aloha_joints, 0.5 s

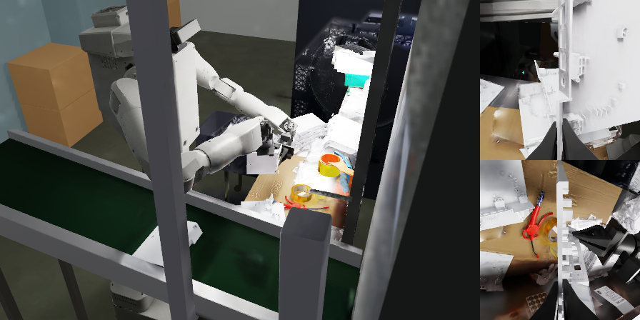R joints -74 -45 87 114 26 35 50, 471 33 403, -2 52 -85, -29 81 50, 4. L joints 10 49 -28 -92 34 5 67, 486 173 263, 0 -95 -32, -99 -6 15, 5. Camera 884 -1451 1418, -28 78 -56, 94 34 0
[0.167, 0.847, -0.495, -1.611, 0.586, 0.087, 1.168, 0.05, -1.295, -0.778, 1.522, 1.984, 0.460, 0.607, 0.866, 0.05]

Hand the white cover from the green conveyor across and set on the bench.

[0.167, 0.846, -0.498, -1.615, 0.592, 0.081, 1.171, 0.00, -1.295, -0.777, 1.522, 1.982, 0.463, 0.595, 0.867, 0.64]
